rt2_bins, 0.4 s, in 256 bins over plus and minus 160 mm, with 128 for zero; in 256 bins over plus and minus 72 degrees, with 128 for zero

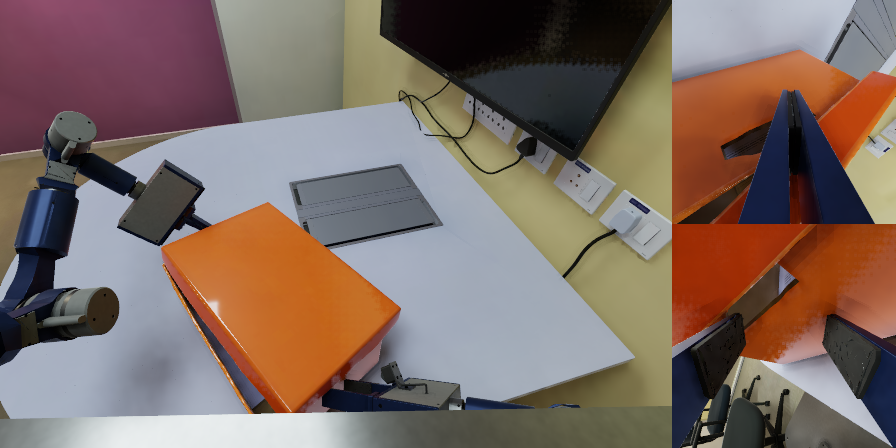R 275 -12 107, 28 87 -42, 41 -50 -76, 60. L 606 259 132, 5 -65 -76, 52 -63 57, 0. Base. Head 0 45. Camera 114 -3 668, 69 -1 -72, -2 -100 0

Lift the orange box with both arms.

0 122 128 119 129 128 128 76 133 135 114 128 128 128 255 128 128 128 128 128
